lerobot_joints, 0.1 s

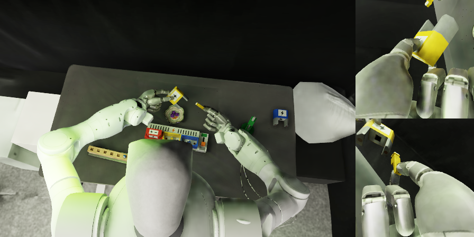R joints 39 -50 23 79 12 12 5, 496 -169 114, 42 83 37, -41 -19 89, 2, tips -44 -86 192, -43 -94 191, -29 -73 101, -9 -77 96, 10 -85 87. L joints 79 -34 -13 78 -4 -12 -5, 536 -16 138, 7 -98 -19, 65 18 -74, 30, tips -46 77 196, -46 117 195, -23 80 98, -2 81 92, 15 86 84. Camera 33 -36 1199, 35 -1 -94, 1 -100 1
{"right_j1.pos": 38.6, "right_j2.pos": -50.0, "right_j3.pos": 23.2, "right_j4.pos": 78.9, "right_j5.pos": 12.0, "right_j6.pos": 12.4, "right_j7.pos": 5.3, "right_grip.pos": 2, "right_thumb_x.pos": -44.3, "right_thumb_y.pos": -85.8, "right_thumb_z.pos": 191.7, "right_index_x.pos": -42.6, "right_index_y.pos": -93.7, "right_index_z.pos": 191.1, "right_middle_x.pos": -29.0, "right_middle_y.pos": -73.3, "right_middle_z.pos": 100.8, "right_ring_x.pos": -9.0, "right_ring_y.pos": -76.6, "right_ring_z.pos": 96.0, "right_little_x.pos": 10.5, "right_little_y.pos": -84.6, "right_little_z.pos": 87.1, "left_j1.pos": 79.4, "left_j2.pos": -34.1, "left_j3.pos": -13.0, "left_j4.pos": 77.6, "left_j5.pos": -3.6, "left_j6.pos": -12.2, "left_j7.pos": -4.7, "left_grip.pos": 31, "left_thumb_x.pos": -45.6, "left_thumb_y.pos": 77.1, "left_thumb_z.pos": 195.6, "left_index_x.pos": -45.6, "left_index_y.pos": 116.9, "left_index_z.pos": 195.4, "left_middle_x.pos": -23.1, "left_middle_y.pos": 80.1, "left_middle_z.pos": 98.2, "left_ring_x.pos": -2.3, "left_ring_y.pos": 81.1, "left_ring_z.pos": 92.5, "left_little_x.pos": 14.9, "left_little_y.pos": 85.8, "left_little_z.pos": 83.9}

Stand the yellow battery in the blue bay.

{"right_j1.pos": 38.6, "right_j2.pos": -50.0, "right_j3.pos": 23.2, "right_j4.pos": 78.9, "right_j5.pos": 12.0, "right_j6.pos": 12.4, "right_j7.pos": 5.3, "right_grip.pos": 0, "right_thumb_x.pos": -44.5, "right_thumb_y.pos": -85.3, "right_thumb_z.pos": 192.1, "right_index_x.pos": -42.7, "right_index_y.pos": -93.9, "right_index_z.pos": 191.2, "right_middle_x.pos": -29.0, "right_middle_y.pos": -73.3, "right_middle_z.pos": 100.8, "right_ring_x.pos": -9.0, "right_ring_y.pos": -76.6, "right_ring_z.pos": 96.0, "right_little_x.pos": 10.5, "right_little_y.pos": -84.6, "right_little_z.pos": 87.1, "left_j1.pos": 76.0, "left_j2.pos": -31.6, "left_j3.pos": -7.1, "left_j4.pos": 80.7, "left_j5.pos": 7.1, "left_j6.pos": -19.6, "left_j7.pos": -6.5, "left_grip.pos": 0, "left_thumb_x.pos": -45.6, "left_thumb_y.pos": 76.8, "left_thumb_z.pos": 195.7, "left_index_x.pos": -45.4, "left_index_y.pos": 116.4, "left_index_z.pos": 195.3, "left_middle_x.pos": -23.1, "left_middle_y.pos": 80.1, "left_middle_z.pos": 98.2, "left_ring_x.pos": -2.3, "left_ring_y.pos": 81.1, "left_ring_z.pos": 92.5, "left_little_x.pos": 14.9, "left_little_y.pos": 85.8, "left_little_z.pos": 83.9}
